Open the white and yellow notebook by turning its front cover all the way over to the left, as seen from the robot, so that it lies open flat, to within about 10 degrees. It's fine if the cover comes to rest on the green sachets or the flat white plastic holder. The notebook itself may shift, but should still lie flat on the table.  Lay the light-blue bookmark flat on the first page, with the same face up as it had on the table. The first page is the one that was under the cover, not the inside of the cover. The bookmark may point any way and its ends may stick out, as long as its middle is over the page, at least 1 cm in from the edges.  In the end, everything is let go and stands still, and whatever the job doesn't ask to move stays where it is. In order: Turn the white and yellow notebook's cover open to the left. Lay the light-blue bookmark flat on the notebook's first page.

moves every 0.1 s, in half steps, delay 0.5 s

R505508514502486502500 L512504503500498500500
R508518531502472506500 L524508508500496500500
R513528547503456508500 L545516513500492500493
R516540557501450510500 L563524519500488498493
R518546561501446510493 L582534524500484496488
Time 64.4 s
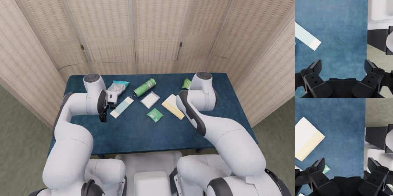C556 R569724373501600495503495400085e574635259 L444721369500600499502499400085e448635252

R517548565499446508493 L592544529498482496494
R514536551498460504494 L573542523498484496494
R512532551498460504500 L575546523496484496493
R512530553500458504500 L579544524496482494494
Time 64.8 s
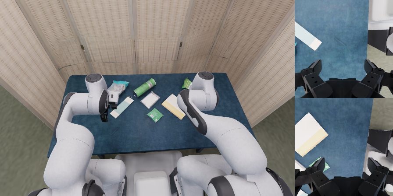C556 R570725377498600499519499402085e575633262 L447721370499600500504500400078e448635253

R513526547502464504500 L569538521498484494494
R515530549502462504495 L579538524498484496494
R514534551502458506495 L584538528498482496494
R511530545500464506495 L574534525496484496494
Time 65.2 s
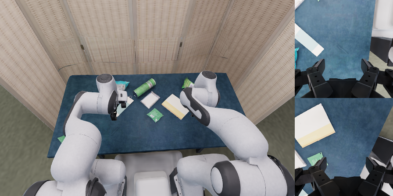C556 R572730383493600499539501408078e577631269 L457724373499600501510501400072e449634256

R509532549500462506500 L580536528496484494493
R508534553499460508500 L586538530496482494493
R503530548499464508500 L574534527496484494494
R504534552501464510500 L582536528496484494493
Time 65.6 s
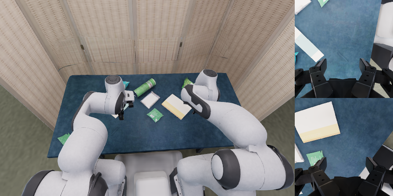C556 R574733389491600499558504418073e579629278 L468729376500600502518502402060e450632261

R504536554501460512500 L588538530496482494494
R503532548501466510500 L578534528496484494494
R506532551501464510493 L584538528496484494494
R506534555501460510493 L590540529496482494494
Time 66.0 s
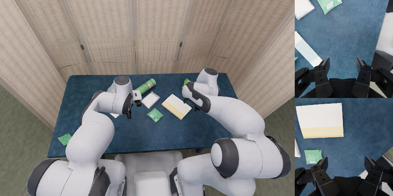C556 R576736395490599498572506431073e580628285 L478733379501600503525502403053e451630267

R505530548501466510494 L578536526496484494494
R506534553501464510500 L584538526494484494493
R508536557501462510500 L588540528494482494493
R505532548501466508500 L576534526496484496494
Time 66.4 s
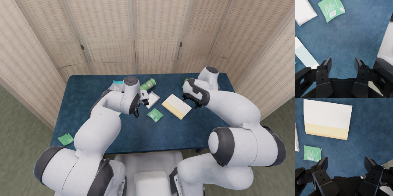C556 R578739399486599497582509444073e579627293 L487736382501600503530503405047e453628274

R506534553501464508495 L582538528496484496494
R506536553499460508495 L586540530496484496494
R505532546499466508495 L570536529498486498494
R507534549499464510500 L576540532498486500493
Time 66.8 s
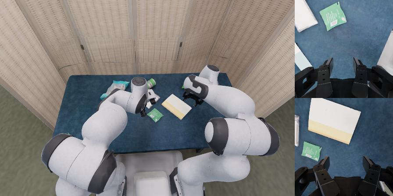C556 R579743406483598495592514462067e578628302 L499740385502600504538502408034e455628283

R508536551499460510500 L582544532498484500494
R507530543499466510500 L572538529498486500494
R511534545499464510500 L580542530498486498493
R513536549499460510500 L584544532498484498493
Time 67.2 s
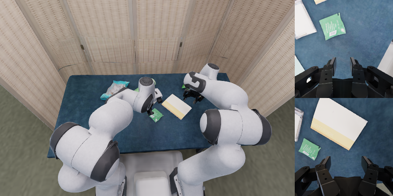C556 R581746411481598494596517478062e576629310 L508743387504600504544501410028e457628290

R511532541499466510500 L572538529498486498493
R513536545499464510493 L578544530498486498494
R511540547499460512493 L584548532498484498494
R505536540499466512494 L572544529498486498494
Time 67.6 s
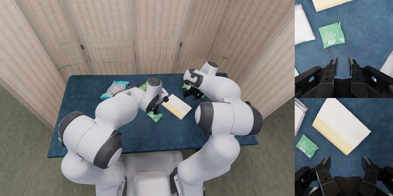C556 R582749417480598491598520496062e574631319 L518747390504600504550501414022e459629300

R505540544499464512500 L576552532498486498493
R505546546501462512500 L578558536498484498494
R501540540501466512500 L564554535500486498494
R503544540501464512496 L566562537500486498500
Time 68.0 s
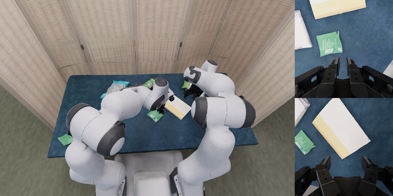C556 R584753422479597488596523515058e573634327 L528751393505600505556501417012e461631309

R503548540499460514500 L565570541500484498500
R499540536499466512500 L556564536500486498500
R499546538499464514500 L555574538500486498490
R499552538501462514500 L553582542500484500497
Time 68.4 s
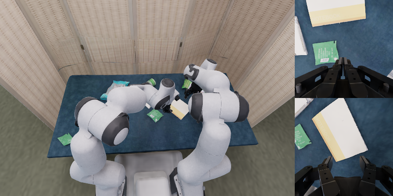C556 R585757427478596485591526533055e572638335 L538756396505600505562501422003e463635319

R498546532501468514500 L543572537500486500497
R498554528501464514500 L539580539500490500500
R496556526501462514500 L533582538
R494548522501466512500 L526570534
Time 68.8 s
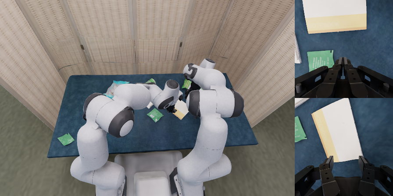C556 R586762431478596481582528549051e572643342 L546763400506600506567500426003e467640328

R493550518501472512500 L520564531
R493550512499478510500 L516556527
R493548508499482508500 L514548523
R495544508499486508500 L513542521
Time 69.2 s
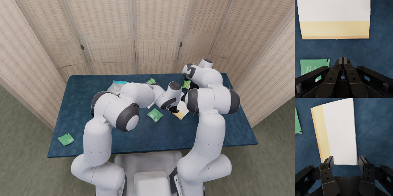C556 R587769434478595478571531563051e573648348 L551772404506600505571499430001e472646335

R497534510502490506500 L511532517
R499530510502494504500 L509528515
R497528508 L507526515
R497528508 L507526513
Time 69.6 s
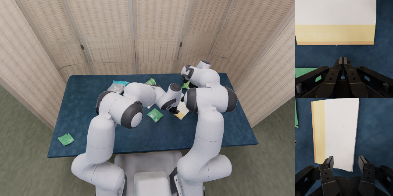C556 R586775436478594475560533573051e573652352 L553779407506600505572499430001e475652340

R496530506 L507528513
R496532504 L507530513
R496530504 L507528513
R498524504 L507524513
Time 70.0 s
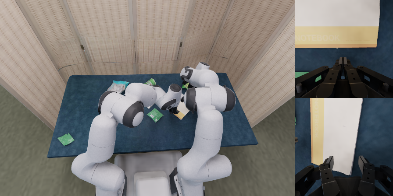C556 R586779436478594474557534575051e574655354 L553782408506600505572499430001e476654342

R498518504 L507520511
R498514504 L507518511
R498512506 L507518509
R498512504 L507518509
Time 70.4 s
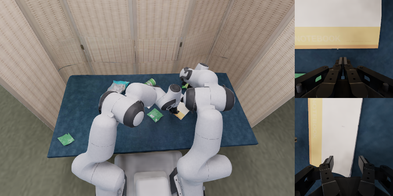C556 R585781436479594474556534575051e573656355 L553783409506600505572499431001e476655343

R498510504 L506516506
R498506504 L506512504
R498502504 L504506504
R498498504
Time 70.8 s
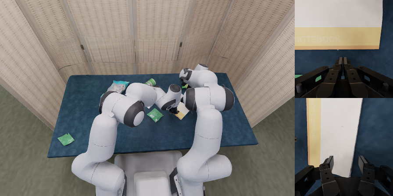C556 R585783436479594474556534576051e574656356 L554784409506600505572499431001e477656343

R498496504 L498496502
L498496500
L496496498
L496496498
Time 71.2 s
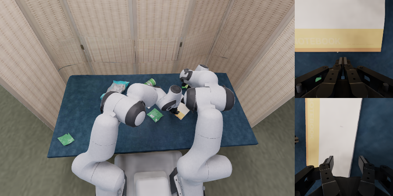C556 R585784436477594474555534576051e574657356 L555787410506600506572500431001e478657344

L496496498
L496496498
L496496498
L496496498
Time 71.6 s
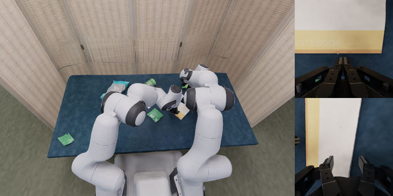C556 R585784437477594475555534576051e574657356 L555787411506600506572500431001e478658344

L496496498
L496496498
L496496498
L496496498
L496496498
L496496496
L496498496
L496498496
L496500496
L496500496
L496500496
L496500498
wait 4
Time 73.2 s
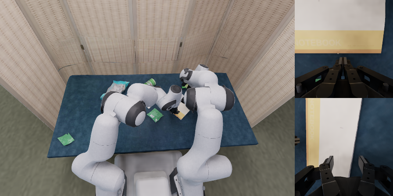C556 R585784436477594474555534576051e574657356 L555786410506600506572500431001e478657344

hold
R500504498 L502506500
R500506498 L502510500
R500508498 L502514500
R500510498 L502518502
R500512498 L504520502
R500514498 L506522504
R500514498 L510524505
R498514500 L512524505
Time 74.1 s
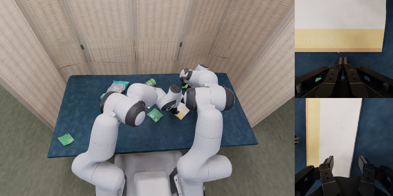C556 R585784436477594474555534576051e574657356 L554786410506600506572500431001e477657344

R498514500 L514524505
R498514500 L514524505
R498512502 L516524507
R500510504 L516524507
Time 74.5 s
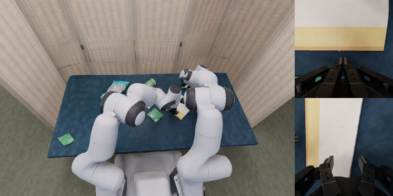C556 R585785436477594474555535576051e574658357 L553787410505600506573500431001e477657344

R500508504 L516522507
R500506504 L518522507
R500506504 L518520507
R500506504 L516520507
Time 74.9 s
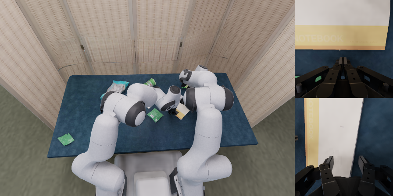C556 R584786435477593473555536575051e574658357 L552788410505600505573500431001e477657344

R498506502 L514514507
R498504500 L511508509
R496502498 L507500511
R498500496 L505496508
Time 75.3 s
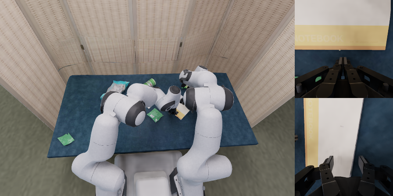C556 R584787435477593473555535575051e574658357 L553788410505600505573500431001e478658344

R498498496 L502496506
hold
R500496498 L496500498
R500496498 L496500496
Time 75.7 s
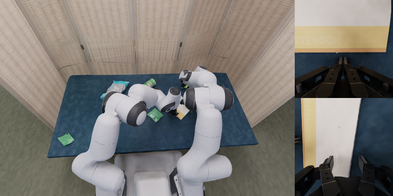C556 R585787436477594474556534576051e574658357 L554791410506600506572500431001e479659345

R500496498 L496500496
R500496498 L496498496
R500496498 L496498496
R500496498 L496498496
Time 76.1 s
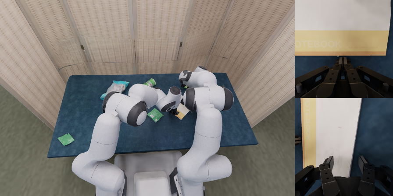C556 R584788436477594474556534576051e574658357 L555791411506600506572500431001e479660346

R500496498 L496498496
R500496498 L498498496
R500496498 L498498498
hold
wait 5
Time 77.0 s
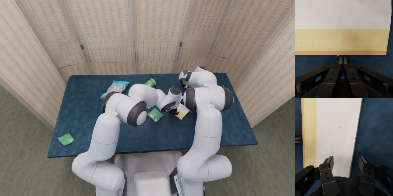C556 R584787435477594474555534576051e574658357 L555791411506600506572500431001e479660346

R500504502
R500506500
R498510500
R498512500
R498514500
R500514500
R500516502
R500516502
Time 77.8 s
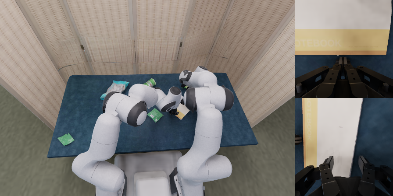C556 R584787435477594474555534576051e574658357 L555791411506600506572500431001e479660346

R500518502
R500518502
R500520504
R500522504
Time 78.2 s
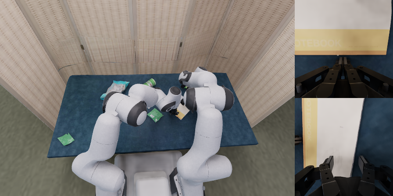C556 R584788435477594475555534576051e574658357 L555791411506600506572500431001e479660346

R500524504
R500526504
R500528504
R500500500
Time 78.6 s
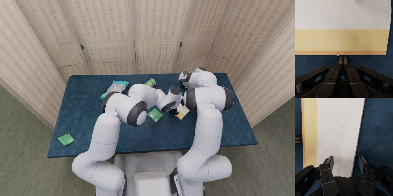C556 R584789434477594475555534576051e574658357 L554791411506600506572500431001e479660346

hold
hold
hold
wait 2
R500498502
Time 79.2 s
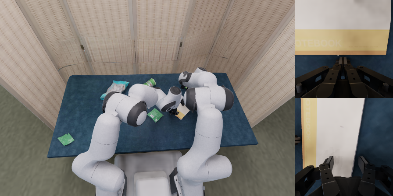C556 R583789434477594475555534576051e574658357 L554791411506600506572500431001e479660346

R500496504
R496496502
R494496498
R490496493
R487496489
R485494485
R483496483
R483496481
R483496481
R487496485
R487496485
R489492487
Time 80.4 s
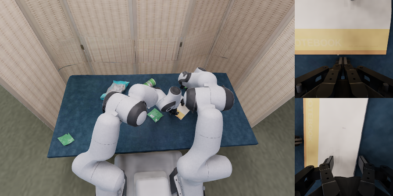C556 R582789433476594475555534576051e574657357 L554791411506600506572500431001e479660346

R489488489
R489482489 L502500502
R489478489 L504500502
R489480489 L504500502
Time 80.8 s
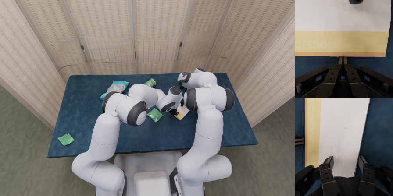C556 R581789432476594475555534576051e574656356 L554791410505600506572500431001e479660345

R491486487 L504500502
R491490487 L504500502
R493494487 L504500502
R493496487 L504500502
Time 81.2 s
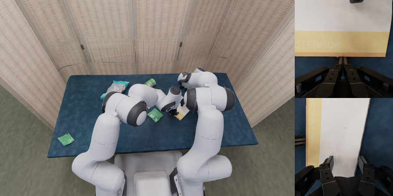C556 R581787432476594475555534577051e574655355 L554791410505600506572500431001e479659345

R493498487494502498500 L504500502
R493498487494502498500 L504500502
R493498487 L504500502
R493498487 L504500502
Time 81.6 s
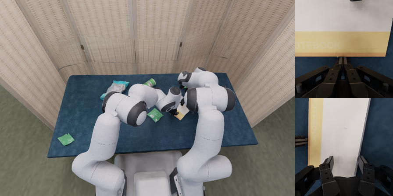C556 R581786432476594476555533577051e574654354 L554791410505600506572500431001e479659345

R493498487 L504500502
R495500488 L504500502
R495492486500496504500 L504500502
R497486486505494510500 L504500502
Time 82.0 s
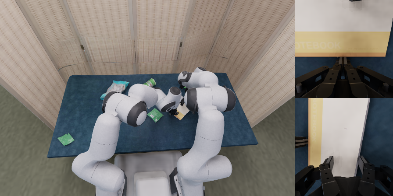C556 R580786432476594476556533576051e574654354 L554791410505600506572500431001e479659345

R497482484513492521500 L504500502
R497482484520490531500 L504500502
R499486484525492538500 L504500502
R499488484529494540500 L504498502
R497490486529504536500 L504498502
R493492487530514532500 L504498502
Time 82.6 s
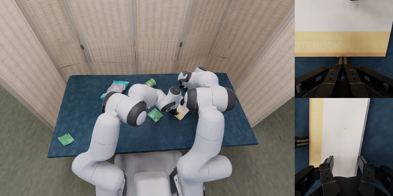C556 R580784432475594477554533577051e575653353 L554791410505600506572500431001e479659345

R493490491520522528500 L504498502
R492486493510526523500 L504500502
R492480497498526522500 L504500502
R492478501490526523500
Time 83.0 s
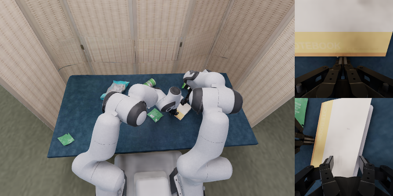C556 R581782431460591486547533582051e579650350 L554791410505600506572500431001e479659345

R494474506484528527500
R495472508482530531500
R501466514478524530500
R505462520476520532500 L496506496
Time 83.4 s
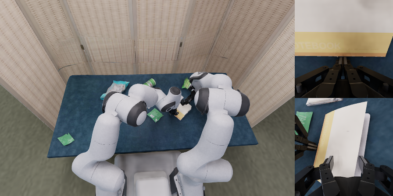C556 R580780430446584500553534578051e583648346 L554791410506600506572500431001e479659345

R505460520470506524500 L496506496
R503466520467494518500 L496506496
R505484518471486506500 L496506496
R507504517478480496500 L496506496
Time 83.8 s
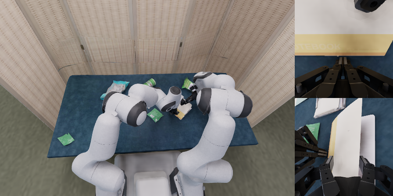C556 R577777427437578499556547569051e585647345 L555790411507600507572500431001e479659345

R509516515485478491500 L496506496
R507518511487478487500 L496506496
R509518513491484489500 L496506496
R515516517493490491500 L496504496
